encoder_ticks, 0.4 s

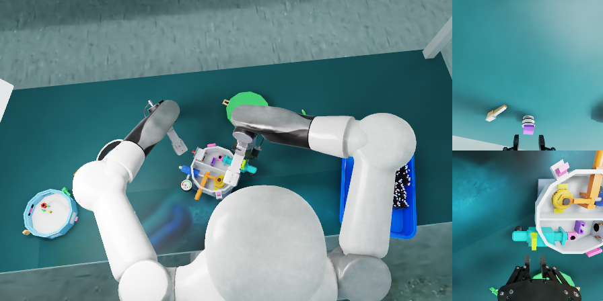R joints 117 12 -128 -89 29 -2 61, 400 -34 168, 0 0 -100, 45 89 0, 18. L joints -84 25 115 -51 29 -11 -51, 633 292 64, 42 26 -87, -54 84 -1, 34. Camera 8 51 1260, 36 -2 -93, -9 -100 -1
3383,2187,590,1031,2374,2022,2741,18,1090,2331,3358,1471,2375,1926,1463,34

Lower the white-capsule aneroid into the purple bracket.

3384,2186,589,1031,2375,2021,2740,18,1099,2321,3362,1495,2382,1918,1476,35
